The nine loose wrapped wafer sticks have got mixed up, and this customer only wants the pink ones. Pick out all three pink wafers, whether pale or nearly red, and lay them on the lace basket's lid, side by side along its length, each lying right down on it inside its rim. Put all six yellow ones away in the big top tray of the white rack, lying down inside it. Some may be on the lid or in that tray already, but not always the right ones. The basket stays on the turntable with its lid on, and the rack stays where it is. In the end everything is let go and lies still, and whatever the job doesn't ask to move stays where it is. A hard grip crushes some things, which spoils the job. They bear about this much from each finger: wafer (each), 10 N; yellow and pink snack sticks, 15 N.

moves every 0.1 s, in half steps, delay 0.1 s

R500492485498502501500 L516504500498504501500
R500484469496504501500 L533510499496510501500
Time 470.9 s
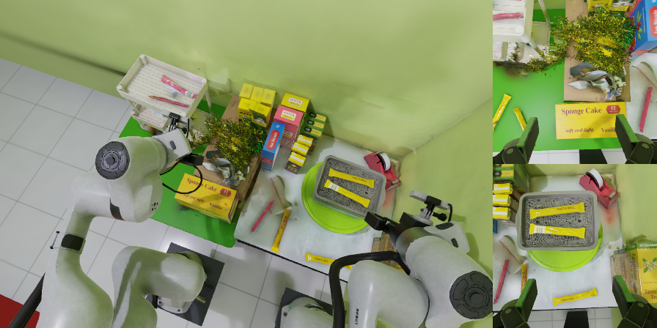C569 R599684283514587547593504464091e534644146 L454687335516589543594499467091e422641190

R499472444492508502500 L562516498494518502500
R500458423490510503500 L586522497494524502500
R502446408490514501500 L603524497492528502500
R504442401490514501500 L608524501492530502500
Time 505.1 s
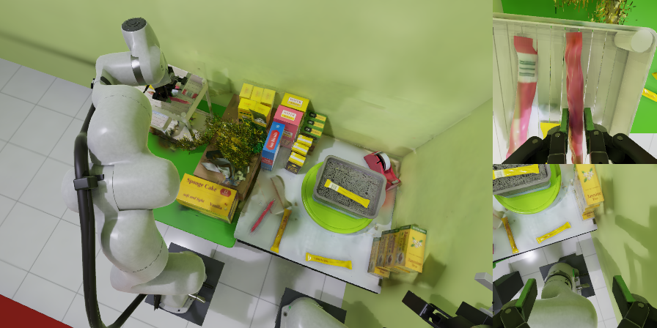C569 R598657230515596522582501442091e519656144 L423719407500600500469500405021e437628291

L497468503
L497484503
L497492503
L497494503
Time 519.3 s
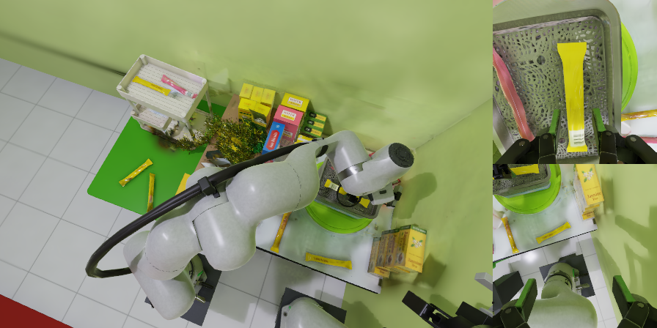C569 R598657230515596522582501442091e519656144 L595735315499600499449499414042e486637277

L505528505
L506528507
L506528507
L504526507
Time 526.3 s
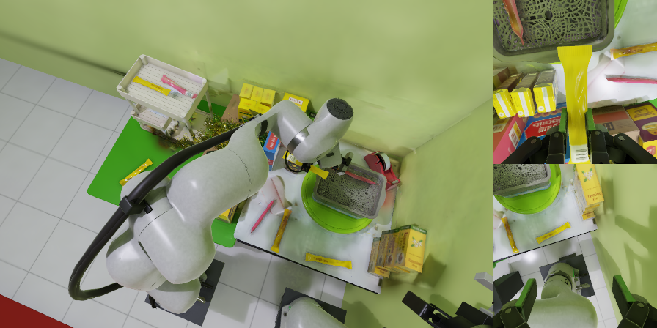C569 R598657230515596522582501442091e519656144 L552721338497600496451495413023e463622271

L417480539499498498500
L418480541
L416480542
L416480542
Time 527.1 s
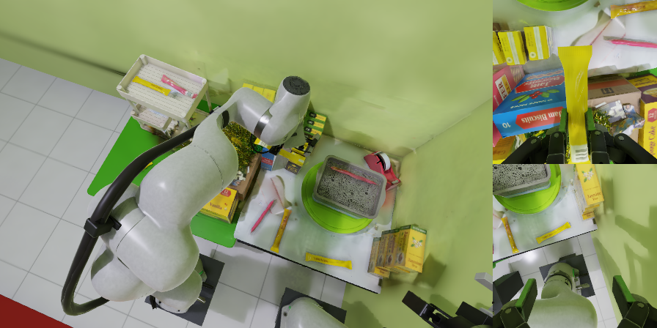C569 R598657230515596522582501443091e519656144 L527717351497600495452494412023e454619266

L417478537497500503500
L416476535
L417476537
L417476539
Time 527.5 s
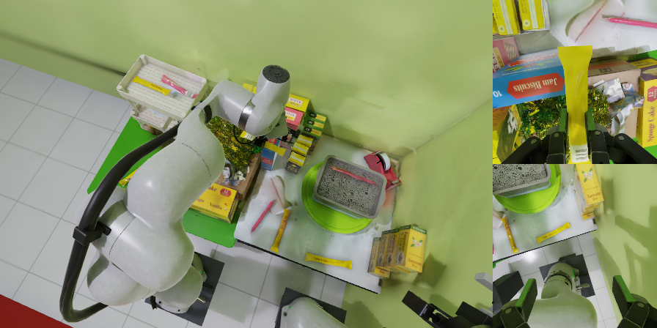C569 R598657230515596522582501443091e519656144 L514715357496600494453493412023e451618265

L416478540496500501500
L414478540
L416478542
L418476543
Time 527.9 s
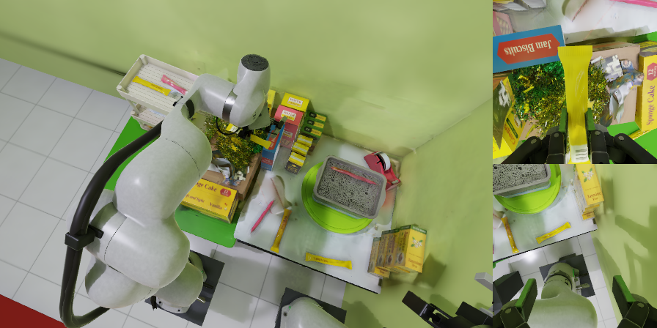C569 R598657230515596522582501443091e519656144 L501713363496600493453492412023e448618265

L419474545497500503500
L420474547
L419472551
L419474553
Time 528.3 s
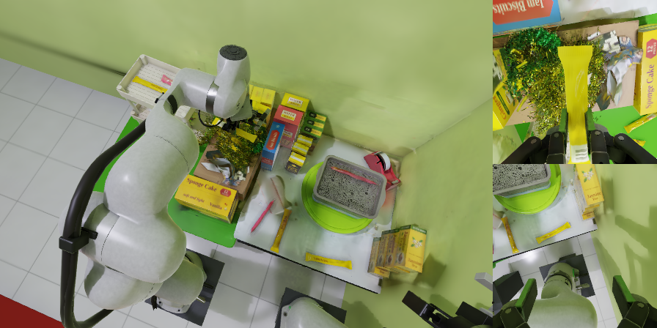C569 R598657230515596522582501443091e519656144 L488711368497600492454491412023e446617266

L418476556
L416480556497500505500
L414482559496500507500
L416486563496502507500
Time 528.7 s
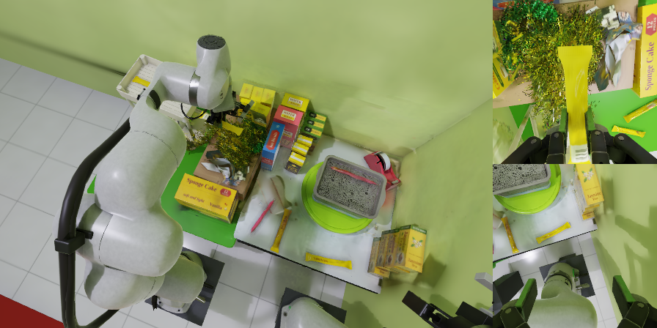C569 R598657230515596522582501443091e519656144 L475708374498600492455491411023e444617267

L415488567496502507500
L413492567496502507500
L411492568496502509500
L409494569496502509500
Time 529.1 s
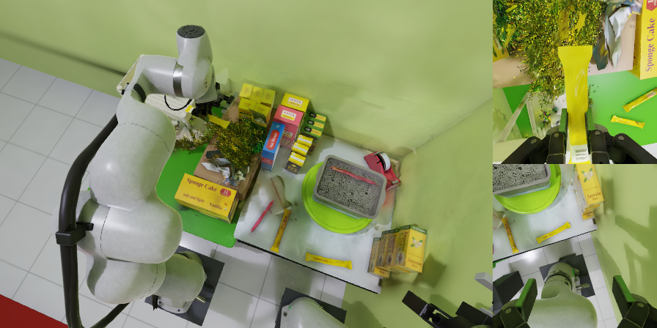C569 R598657230515596522582501443091e519656144 L463707380498600491455491411023e443618270

L409494569496502509500
L408496567494502510500
L408496567494502510500
L409496569494502510500
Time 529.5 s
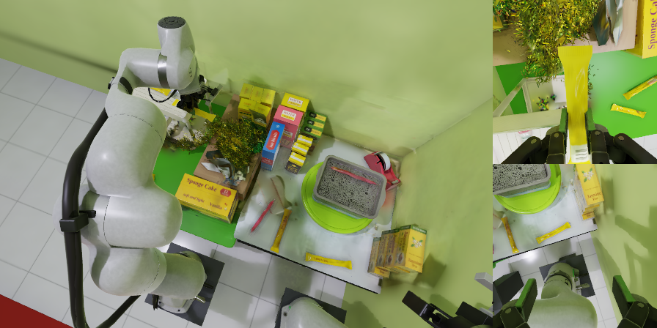C569 R598657230515596522582501443091e519656144 L450707386498599490456490411023e442620276

L407498569496502509500
L407498569496500509500
L406498567494500510500
L406498567494502510500
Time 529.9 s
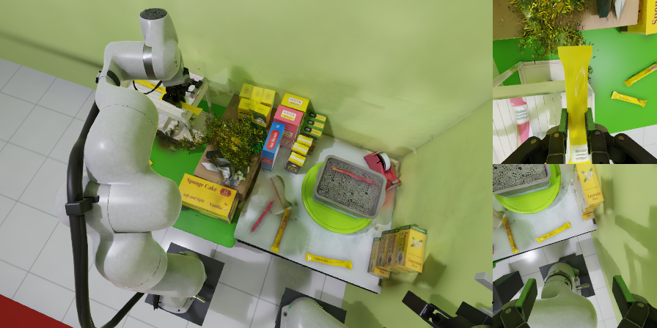C569 R598657230515596522582501443091e519656144 L437707393497599489456489411023e440623282

L406498567494502510500
L407498569494502510500
L407498569494502510500
L407498569494500508500
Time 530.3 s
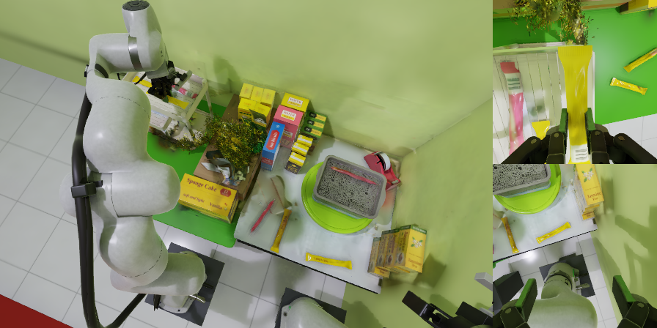C569 R598657230515596522582501443091e519656144 L424706399496599488457488411023e438627289

L407500569494500508500
L409502569494500508500
L411506568494502508500
L419524566495502505500
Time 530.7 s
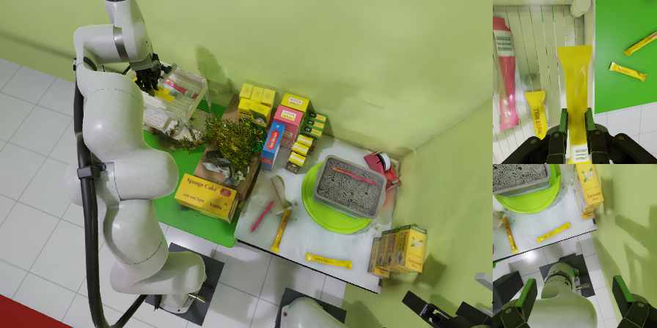C569 R598657230515596522582501443091e519656144 L411706406495599487458486411023e435632297

L428542563495502505500
L454540550497502505500
L473550538
L490550530
